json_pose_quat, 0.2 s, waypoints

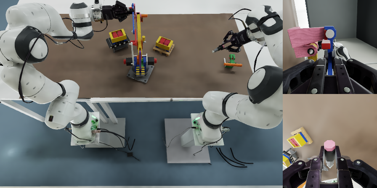R 397 -475 192, 23 48 -84, -75 -46 -47, 23. L 522 78 349, 4 -100 3, -7 3 100, 10. Camera -294 6 982, 42 2 -91, 1 -100 -2
{"right": {"position": [0.397, -0.475, 0.192], "rotation": [0.279, -0.854, 0.438, 0.009], "gripper": 0.023}, "left": {"position": [0.522, 0.078, 0.349], "rotation": [0.716, 0.697, -0.009, 0.041], "gripper": 0.010}}

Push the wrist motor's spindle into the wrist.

{"right": {"position": [0.443, -0.434, 0.237], "rotation": [0.315, -0.886, 0.337, -0.036], "gripper": 0.000}, "left": {"gripper": 0.000}}
